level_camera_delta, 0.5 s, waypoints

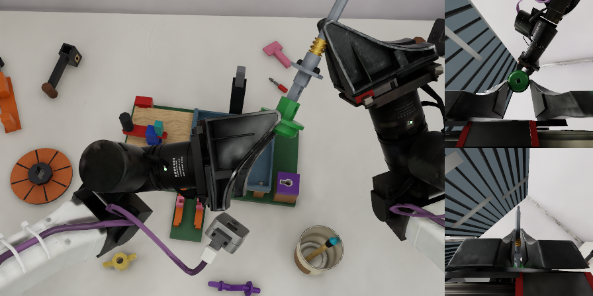R 137 376 332, -44 -69 57, -13 68 72, 12. L 79 449 254, 93 -35 -3, 32 81 49, 52. Camera 863, 4 90 44, 100 -4 0

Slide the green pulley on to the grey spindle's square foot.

R494514494496496502488 L497494509502493497458
